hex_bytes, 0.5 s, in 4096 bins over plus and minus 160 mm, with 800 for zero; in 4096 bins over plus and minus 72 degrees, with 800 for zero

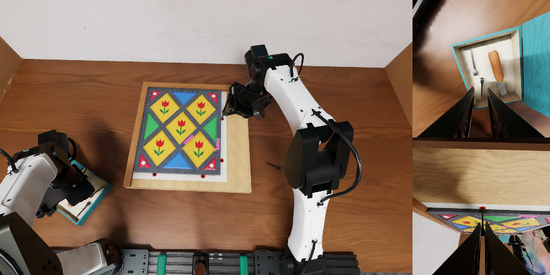R 76 627 395, -51 86 1, -1 1 -100, 6. L -358 690 142, -10 99 -10, -70 0 72, 20. Camera 751, 1 90 43, 100 -2 0

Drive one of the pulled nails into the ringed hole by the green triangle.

8387F48567DF815814FFF800800800800800800C72
